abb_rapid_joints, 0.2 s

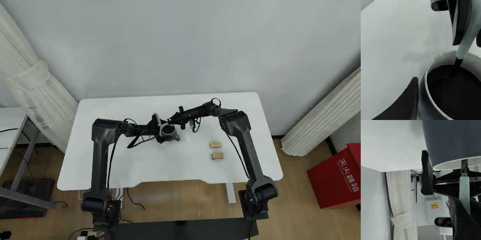R joints 15 152 -101 83 65 53, 427 29 139, -5 92 -39, -100 -1 9, 11. L joints -10 143 -72 77 -52 -26, 409 47 78, 22 -84 -49, -96 -26 2, 99. Camera -144 -4 1079, 52 -2 -85, -6 -100 -1
T_ROB_R: MoveAbsJ [15.0,152.1,-101.0,83.0,65.2,52.8], vmax, fine, tool0;
T_ROB_R: g_MoveTo 10.5;
T_ROB_L: MoveAbsJ [-10.0,143.0,-72.4,77.1,-52.2,-25.5], vmax, fine, tool0;
T_ROB_L: g_MoveTo 99.0;

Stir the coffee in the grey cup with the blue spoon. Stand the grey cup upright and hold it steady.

T_ROB_R: MoveAbsJ [18.2,149.5,-102.4,76.4,59.6,59.9], vmax, fine, tool0;
T_ROB_R: g_MoveTo 0.0;
T_ROB_L: MoveAbsJ [-6.0,138.8,-67.6,80.0,-53.7,-25.2], vmax, fine, tool0;
T_ROB_L: g_MoveTo 99.7;
